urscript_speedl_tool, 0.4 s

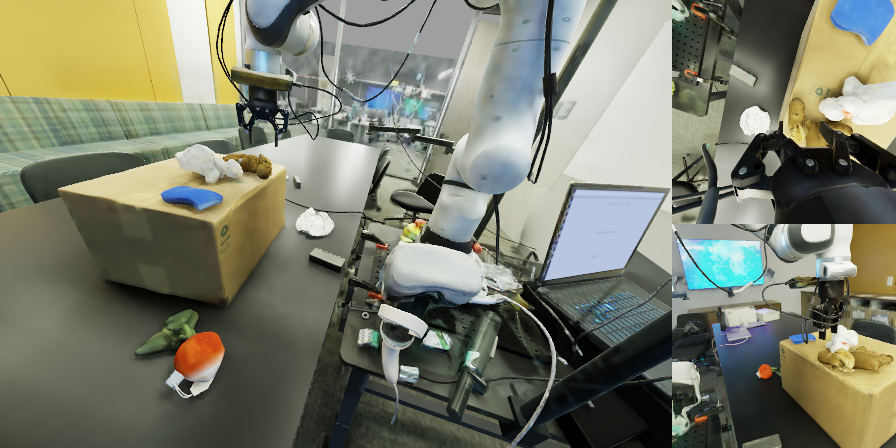R -197 138 678, 0 100 0, -99 0 -12, 67. Camera 512, 7 49 87, 99 -15 0

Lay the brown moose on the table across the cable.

speedl(in_tool([0.005, 0.006, 0.120, -0.01, 0.00, 0.03]), a=5)
rq_move(61)
